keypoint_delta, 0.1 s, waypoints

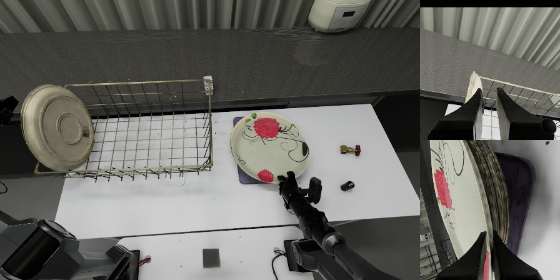R 262 788 254, -12 60 79, 8 80 -60, 5. L -520 449 346, 6 33 94, 96 -29 5, 17. Camera 865, 0 88 47, 100 0 0

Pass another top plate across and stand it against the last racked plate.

R499480499502514490502506494 L560488501507511495493497501
